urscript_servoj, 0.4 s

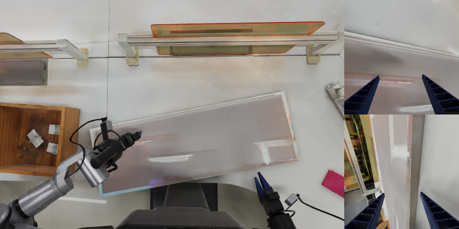R joints 58 -36 4 -97 10 -40 30, 89 -335 66, 85 18 -50, -49 -10 -86, 71. L joints -6 72 -37 -132 39 52 4, 267 212 84, 35 -26 -90, 37 -84 38, 85. Camera 304 3 1011, 6 4 -100, 0 -100 -4
servoj([1.0165, -0.6316, 0.0665, -1.6960, 0.1765, -0.6955, 0.5305]) # right
rq_move(79) # right
servoj([-0.0980, 1.2635, -0.6477, -2.3082, 0.6854, 0.9021, 0.0759]) # left
rq_move(46) # left

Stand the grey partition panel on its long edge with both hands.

rq_move(77) # right
servoj([0.5406, 1.2452, -0.3949, -2.4172, 0.2794, 0.5377, -0.1854]) # left
rq_move(42) # left
